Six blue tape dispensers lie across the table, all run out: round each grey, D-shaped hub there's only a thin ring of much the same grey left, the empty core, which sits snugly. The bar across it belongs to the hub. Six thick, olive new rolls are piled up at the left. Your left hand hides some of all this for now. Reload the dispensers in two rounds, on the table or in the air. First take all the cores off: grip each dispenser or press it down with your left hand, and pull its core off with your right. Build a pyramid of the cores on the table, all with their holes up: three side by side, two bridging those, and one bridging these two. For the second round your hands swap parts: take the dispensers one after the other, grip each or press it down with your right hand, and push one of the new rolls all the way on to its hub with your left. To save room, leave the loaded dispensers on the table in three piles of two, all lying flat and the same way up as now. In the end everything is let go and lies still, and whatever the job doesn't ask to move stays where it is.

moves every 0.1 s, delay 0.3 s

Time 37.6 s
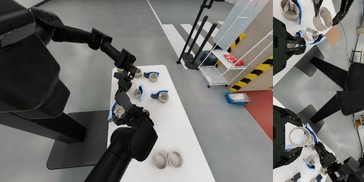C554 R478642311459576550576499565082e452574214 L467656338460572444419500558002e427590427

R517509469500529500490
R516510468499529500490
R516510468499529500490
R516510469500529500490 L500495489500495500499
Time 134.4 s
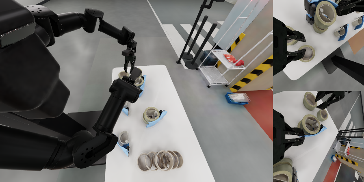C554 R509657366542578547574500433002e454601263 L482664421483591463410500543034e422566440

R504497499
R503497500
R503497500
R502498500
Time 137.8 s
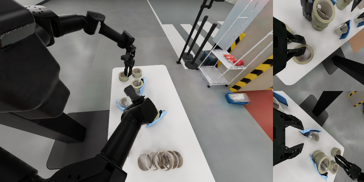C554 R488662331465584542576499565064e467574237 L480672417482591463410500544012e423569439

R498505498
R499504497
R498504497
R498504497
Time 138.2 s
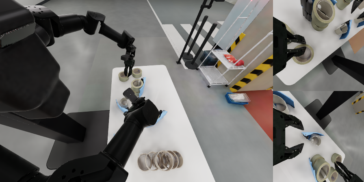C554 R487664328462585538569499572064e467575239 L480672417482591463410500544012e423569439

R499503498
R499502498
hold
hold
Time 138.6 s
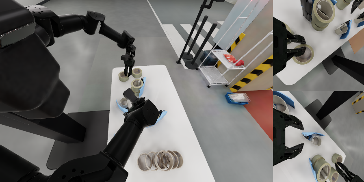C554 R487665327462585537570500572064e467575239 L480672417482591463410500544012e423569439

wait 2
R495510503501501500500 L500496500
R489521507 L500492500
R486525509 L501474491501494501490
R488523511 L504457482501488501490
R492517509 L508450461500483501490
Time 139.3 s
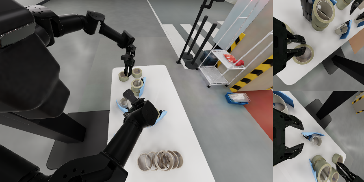C554 R486667327463585538570499571064e466576239 L480672418482591463410500544012e422568440

R493514507 L510455448501480502490
R497507504500500501460 L509461437500481502490
R499502502500500501460 L510465436500480502490
R501499502500500500460 L509469436500480503490
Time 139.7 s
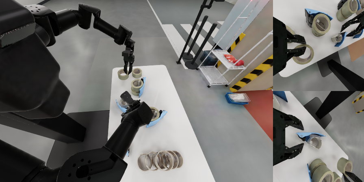C554 R482676331462585538570500571064e465580242 L482657410487592463403496523012e414561444

R501499502501500500461 L510470434500481503490
R501499502501500500460 L510478434500480503490e535507484
R501499501500500500460 L511485433500480503490e542515477
L507506441499482503490
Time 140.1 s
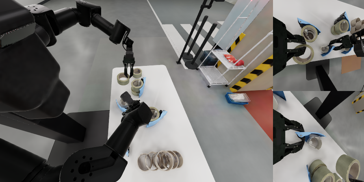C554 R481677331462584537570500571041e465581243 L486645385496592461401491491012e417558444

L507521450499483503490
L502534471499485504490
L500535483498489503490
L498532495499493502490
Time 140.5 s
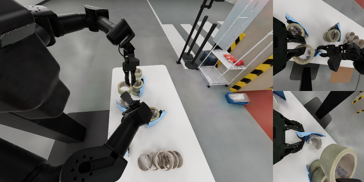C554 R481677331462584537570500571041e465581243 L491643361504592462408489462012e431563436

L497525495499497502490
L499513498
L498505499
hold
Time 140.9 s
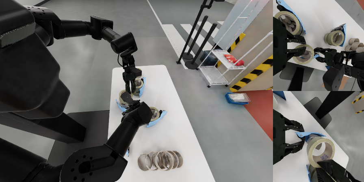C554 R481677331462584537570500571041e465581243 L492656355507592461415486450012e435573430

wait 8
L500501498
L499503495
L499504493
L500505496
L501506500
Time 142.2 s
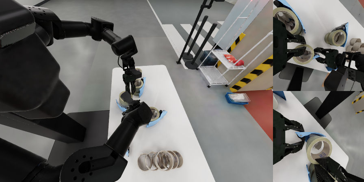C554 R481677331462584537570500571041e465581243 L491658354507592461415485450012e435574430

L498505501
L493503499
L492501499
L493500500
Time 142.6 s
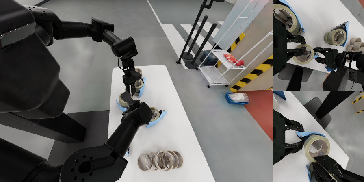C554 R481677331462584537570500571041e465581243 L491660353507592461415485450012e435575429

L496503500501500498490
L498506499501501496490
L498508500501501496490
L498507500
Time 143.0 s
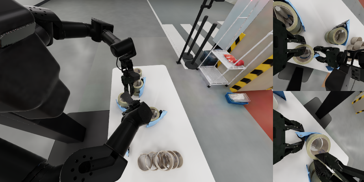C554 R481677331461584537570500572041e465581243 L489660353507592461415486449012e434576430

L499504500
L500502500
hold
hold
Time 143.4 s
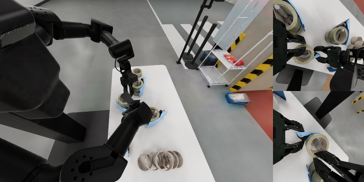C554 R481677331461584537570500572041e465581243 L489662353511592462414490450012e432577430

L499508500501500496490
L498514500502500492490
L495517501502500493490
L497515500502500494490
L499510501501500497514
L498505500501500499514
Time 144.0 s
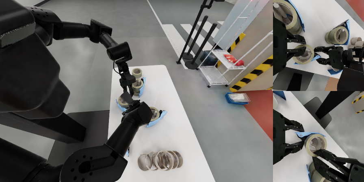C554 R481677331462584537570500571041e465581243 L489666353518591464414497450012e430579431

L499495501501500500512
L497488500500500501505
L497490499500500501483
L501496502500500499482
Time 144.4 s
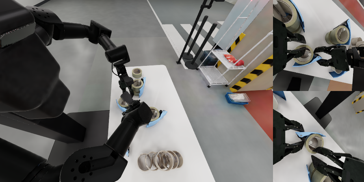C554 R481677331462584537570500571041e465581243 L489668353522591465414502449021e428580431

L500505501500500499487
L500512501
L497511505
L496505509
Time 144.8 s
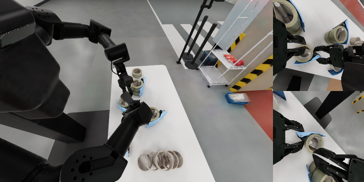C554 R481677331461584537570500572041e465581243 L488666352522591464414501449006e428579432

L496495510
L496488507
L500489503
L502495502
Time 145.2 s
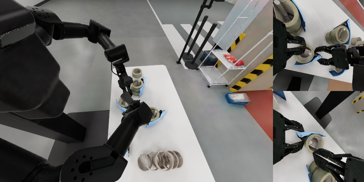C554 R481677331462584537570500571041e465581243 L487668354522591464414501449003e427579433

L501500502
L501500502
L501500502
L501500502
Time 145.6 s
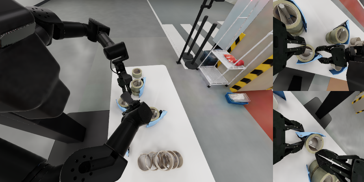C554 R481677331462584537570500571041e465581243 L487665355522591464414501449003e426578434

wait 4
L500494500
L500488500
R500496500 L503468507499499500531
R500492500 L505453515499498499531
R496484494500507500490 L514458536499497497524
R492479488500513500490 L516472551498496498509
R491493486500512499490 L516489563498494499500
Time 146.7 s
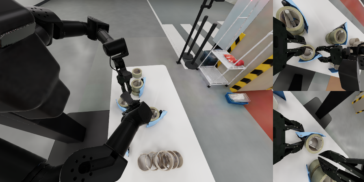C554 R481676331462584537570500571041e465581242 L487657358521591465414500448017e425574436

R492509488500510499490 L516500563498495498500
R493516492500505501490 L515509565498495499500
R494515496 L513513564498494500500
R498508499500500500517 L513514565498494499500
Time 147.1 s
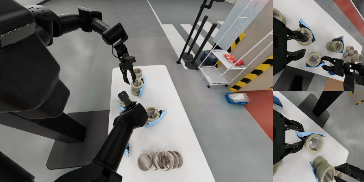C554 R480672328469585543580499560041e463578233 L493647378526589463417501444033e415565443

R498503500500500500517 L514514565498495499500
R498501500500500501516 L513515566499494500500
R499502499500500501507 L514514566499494499500
R505484489 L514513565498494499500
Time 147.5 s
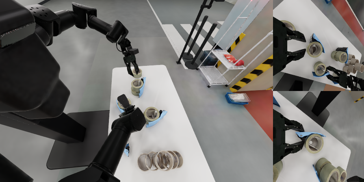C554 R478676327470585544582499557046e462580232 L500651403530587462421501439033e406561447

R511466480 L514514564498494499500
R520463463500499499508 L512515555499495499500e512519493
R518472450500497499508 L509517548499496500500e514521492
R515486438499497499506e480491465 L507519529
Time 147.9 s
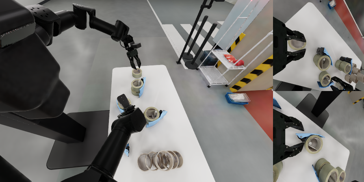C554 R478672325468584544581500558057e461578229 L506655429535586462425501433033e406563446

R513494434499496499500e478496468 L504520520
R511499433499497500500 L501513507
R511499433499497500500 L499506503
R511499435499497501500
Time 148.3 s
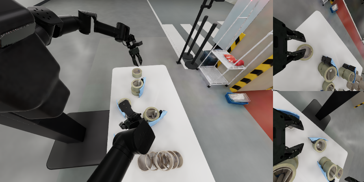C554 R484662305467584542578499563064e457571217 L510662445537585463428501430033e412569443

R511499435499497500500 L500501498
R510502444499497500500 L500501498
R508506451499498500500e493507496 L500501498
R505513467e496511501
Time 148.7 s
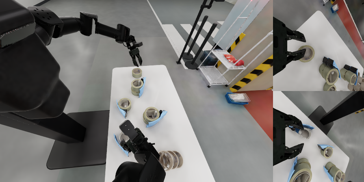C554 R488661280464584540573499568064e451570209 L510664447537585463429500430033e413571442

R503517479
R500512491
R499505498
R499501499
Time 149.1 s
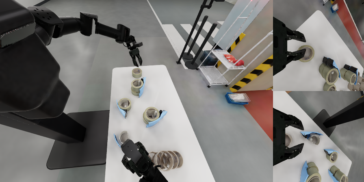C554 R491663264463585539571499570064e448571207 L510664446537585463428500430033e413571442

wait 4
R496507500499500501500 L503511495
R494513500 L506521490500499499500
R489522506 L506523489
R487527511 L504518493
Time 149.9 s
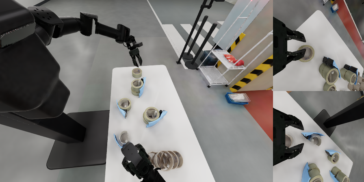C554 R491665263463585538571499570064e448573208 L510665446537585462428500430033e414572442

R487524511 L503509498500500500467
R490518509 L500503500500500500467
R496510504500500501460 L499501501500500500475
R498504502500500501460 L500501500500500500489
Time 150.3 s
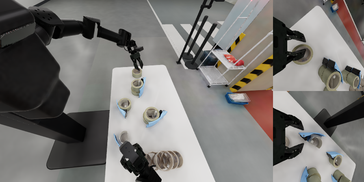C554 R487674265463585538571500570064e448575209 L513672442538585462429501430029e417576440

R500500501500500500460 L500500501500500500489
R499500501500500500460 L500500501500500500489
R499500501500500500460
R500500500500500500460
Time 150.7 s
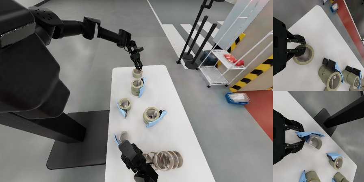C554 R485677266462585538571500570041e449577211 L513672442538584462429501430012e417576439

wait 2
L500496500
L500492500
L500471497
L501452493500501500490
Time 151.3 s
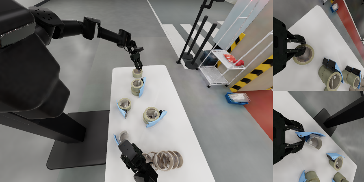C554 R485677267462585538571500570041e449577211 L513672442538585462429500430012e417576440

L503440480499503500490
L502439467498504500490
L500448453498504500490
L499456446499504500490
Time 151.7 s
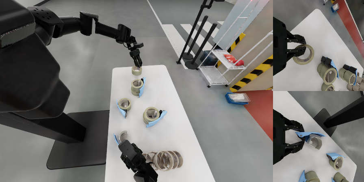C554 R485677267462585538571500570041e449577211 L511661442536586463429499430012e413570443

L497469437499505500490
L497475435499505500490
L494485433499505501490
L495489431499505500490
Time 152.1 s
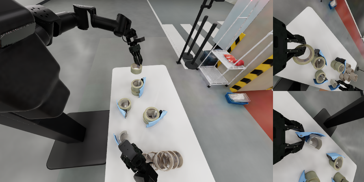C554 R485677267462585538571500570041e449577211 L510643424533586460426497433012e409563446

L494495431499505501490
L494498432499504501490e521519489
L494500431498504501490e523523486
L492502431498504501490
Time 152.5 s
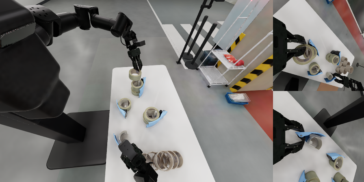C554 R485677267462585538571500570041e449577211 L507639398529586458423495436012e413564444

L493503432498505501490
L493503432498505501490
L493503433499504501490
L492503433499504501490
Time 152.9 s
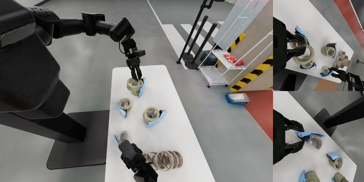C554 R485677267462585538571500570041e449577211 L505640372525586456421492440012e423572438

L492503433498504502490
L493504434498503502490
L494504434498503502490
L493504434498504502490e527507458
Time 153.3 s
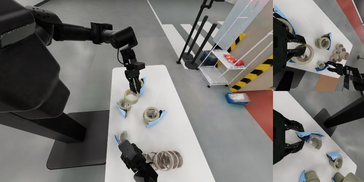C554 R485677267462585538571500570041e449577211 L502642345521586454418491444012e435581425

L493504435499503502490e526501459
L494504437500503501490
L493508440499503502490
L494511446499503502490
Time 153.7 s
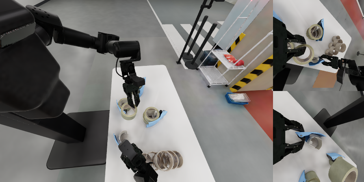C554 R485677267462585538571500570041e449577211 L499645319517586452416487448012e446588407

L497518459e511495474
L497522468e509493483
L500524486
L499521493
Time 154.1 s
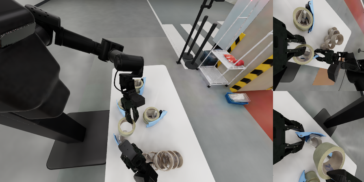C554 R485677267462585538571500570041e449577211 L497649296513586451414485451012e452590391

L500512498
L498504498
L500498498
L500498498
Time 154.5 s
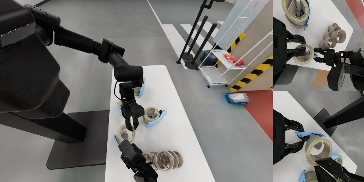C554 R485677267462585538571500570041e449577211 L496658290513586451414486451012e454589387

L500498498
L500498498
L500498498
L500498499
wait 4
L498502498
L497503496
L497506496
L499507498
L497506501e502496503
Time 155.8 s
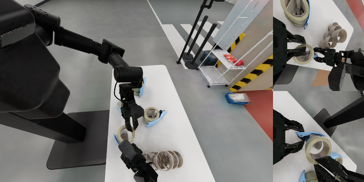C554 R485677267462585538571500570041e449577211 L496658289513586451414485452012e454589387

L494503500e502496504
L495502502
L494501500
L496504500500501499490
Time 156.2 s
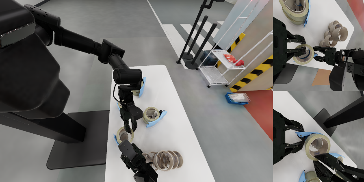C554 R485677267462585538571500570041e449577211 L494660288513586450414485452012e453590387

L498507501501501497490
L499510503502500496490
L498511504502500497490
L497511505
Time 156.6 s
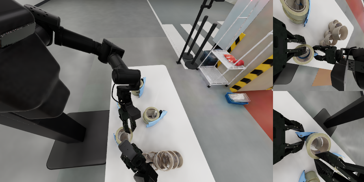C554 R485677267462585538571500570041e449577211 L493660287514585450413486452012e453590388

L497511506
L500500500500500500490
hold
hold
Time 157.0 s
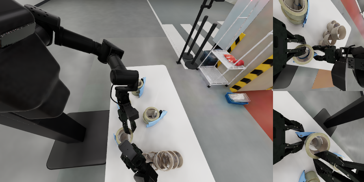C554 R485677267462585538571500570041e449577211 L493660286517585450413490453012e453591388

hold
L500498501
L500495501
L501495500
L504497502499500500490
L505499504498500501490
L508501506
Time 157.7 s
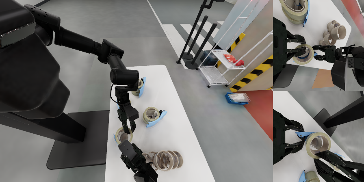C554 R485677267462585538571500570041e449577211 L493659286517585450413489453012e453590388

L508502506498499501490
L506502504
L504504504
L501505501
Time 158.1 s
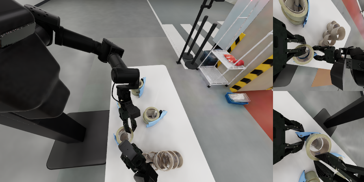C554 R485677267462585538571500570041e449577211 L494659287515584447413486453012e453590390

L498505501
L495504501
L493501499e500498503
L493500498e501498503
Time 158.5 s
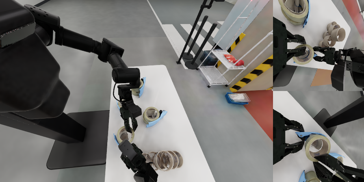C554 R485677267462585538571500570041e449577211 L495660288515583447413486453012e452590391

L497503500501501498490
L498506500501501496490
L498508500501500496490
L498507501501500497490
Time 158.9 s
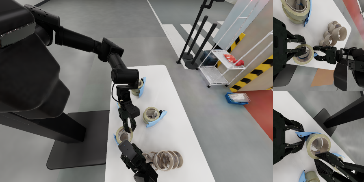C554 R485677267462585538571500570041e449577211 L493661288516583447413486452012e452590392

L499504501
L500502501
hold
hold
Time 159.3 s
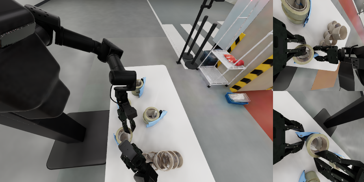C554 R485677267462585538571500570041e449577211 L493662288519583448412491453012e451591392

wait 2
L500508501501500498490
L501514500502500496490
L499516500502500495490
L500514500501500494490
L499509500501500497514
